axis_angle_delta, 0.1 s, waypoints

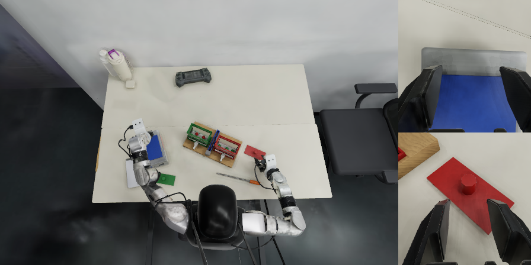R 297 -241 34, 76 31 -58, 36 -93 -2, 34. L 379 334 104, 41 16 -90, 36 -93 0, 52. Camera 36 51 1104, 34 2 -94, 3 -100 -1

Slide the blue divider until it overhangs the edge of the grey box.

right position: 0.0 0.0 -0.1; rotation: -0.26 0.94 0.21 0.6; gripper: 3.5
left position: 0.8 -0.2 -1.6; rotation: -0.37 -0.92 0.11 1.1; gripper: 5.2
